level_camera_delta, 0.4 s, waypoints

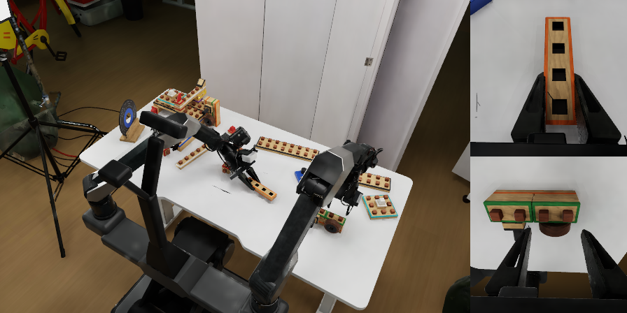R 331 940 739, -1 100 0, 86 1 -51, 54. L 69 1017 910, 63 51 -58, -65 -6 -76, 31. Camera 1042, 0 69 72, 100 0 0

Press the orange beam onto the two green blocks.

R500500500500500500499 L481464510471479531469
